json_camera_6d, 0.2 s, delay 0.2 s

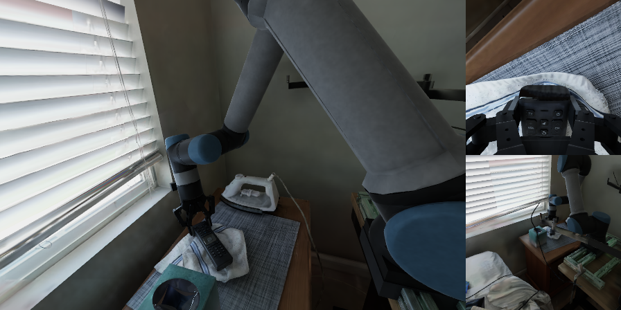R -105 235 612, 23 97 11, 85 -25 47, 46. Camera 490, -7 -92 -38
{"arm": {"position": [-0.105, 0.235, 0.612], "rotation": [-0.483, 0.015, 0.875, 0.846, -0.251, 0.471], "gripper": 0.046}}

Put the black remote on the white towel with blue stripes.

{"arm": {"position": [-0.105, 0.235, 0.612], "rotation": [-0.483, 0.016, 0.876, 0.846, -0.251, 0.471], "gripper": 0.061}}
